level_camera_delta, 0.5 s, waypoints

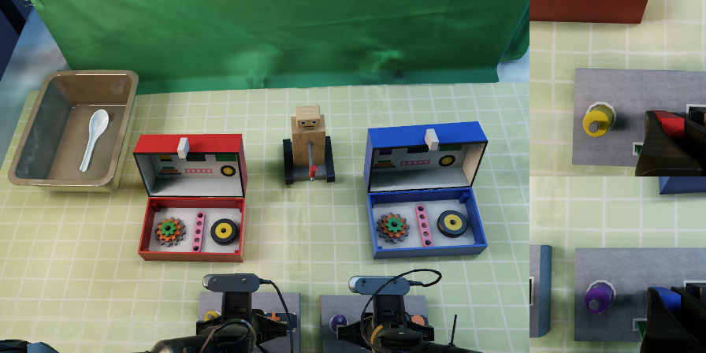R 123 804 159, 1 92 38, 100 0 -2, 18. L -101 809 169, 0 93 38, 100 2 -4, 18. Camera 851, -7 87 49, 100 8 0

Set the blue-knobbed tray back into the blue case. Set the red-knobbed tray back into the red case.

R548417580499498500482 L456411576500500498482
